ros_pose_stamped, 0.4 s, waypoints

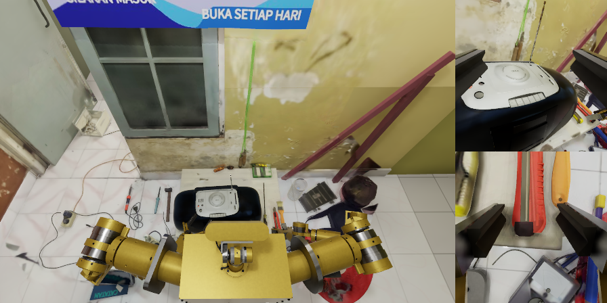R 297 -322 196, 45 4 -89, 9 -100 0, 58. L 268 143 497, 86 -50 -13, -45 -85 28, 87. Camera -183 32 1787, 56 -1 -83, -1 -100 1
right_pose: {position: {x: 0.2972, y: -0.3224, z: 0.1956}, orientation: {x: -0.971, y: -0.046, z: -0.234, w: 0.009}}
right_gripper: {position: 0.0578}
left_pose: {position: {x: 0.2685, y: 0.1432, z: 0.4973}, orientation: {x: 0.747, y: -0.093, z: 0.605, w: 0.260}}
left_gripper: {position: 0.0868}

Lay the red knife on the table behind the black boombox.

right_pose: {position: {x: 0.2971, y: -0.3207, z: 0.1918}, orientation: {x: -0.971, y: -0.042, z: -0.234, w: 0.008}}
right_gripper: {position: 0.0034}
left_pose: {position: {x: 0.2685, y: 0.1432, z: 0.4973}, orientation: {x: 0.746, y: -0.093, z: 0.606, w: 0.260}}
left_gripper: {position: 0.0885}
